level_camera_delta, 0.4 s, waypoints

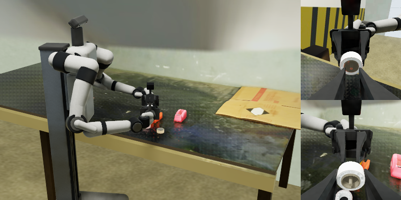R -2 690 1764, 1 1 100, 100 0 -1, 35. L -3 692 1804, -3 0 -100, -100 0 3, 19. Camera 830, 0 34 94, 100 0 0

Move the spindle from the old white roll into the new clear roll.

R500500500500500500465 L501502489501499499501
